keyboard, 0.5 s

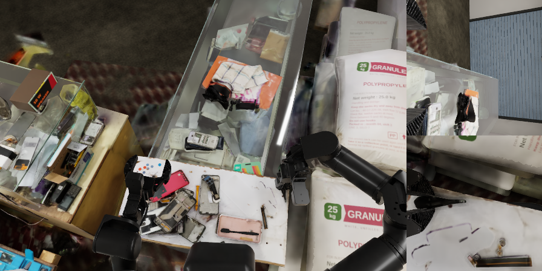R 293 1121 394, 0 100 0, -100 0 -3, 18. L -200 995 465, 15 25 96, 99 2 -16, 105. Camera 1134, -1 87 48, 100 2 0

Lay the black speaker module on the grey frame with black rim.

R> r18 x18
